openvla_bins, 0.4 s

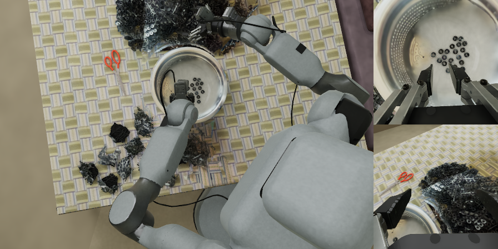R -9 -378 1295, -75 -28 60, 45 -88 14, 100. L -18 -122 1417, -1 -27 96, 100 -2 1, 26. Camera 1482, 1 -15 -99

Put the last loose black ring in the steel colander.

128 128 128 128 128 128 255 124 143 79 129 128 127 242
